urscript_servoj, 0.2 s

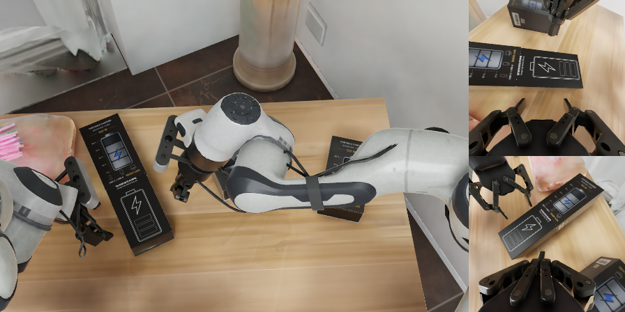R joints 145 -77 -103 -112 -74 129 -7, 500 111 84, -1 40 -91, 98 -20 -10, 0. L joints 22 13 -16 -146 -51 147 114, 438 275 44, 5 -48 -87, -89 -42 18, 87. Camera -31 -9 1274, 46 -1 -89, -2 -100 0
servoj([2.5376, -1.3474, -1.7976, -1.9556, -1.2890, 2.2465, -0.1161]) # right
rq_move(255) # right
servoj([0.3878, 0.2188, -0.2849, -2.5464, -0.8833, 2.5707, 1.9944]) # left
rq_move(2) # left

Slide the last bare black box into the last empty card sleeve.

servoj([2.5223, -1.3287, -1.7608, -1.9887, -1.2792, 2.1988, -0.1433]) # right
servoj([0.3869, 0.1460, -0.2778, -2.5406, -0.8103, 2.5116, 1.9040]) # left
rq_move(117) # left
